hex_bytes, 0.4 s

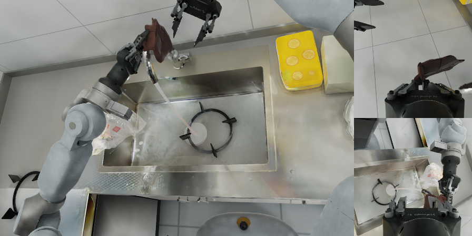R -177 535 401, -57 81 -14, -80 -50 32, 48. L -306 594 490, 52 8 85, -22 97 4, 10. Camera 1169, -33 88 34, 94 35 0

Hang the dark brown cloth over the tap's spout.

8008008008008008008316158E17BE8907787E0FFF
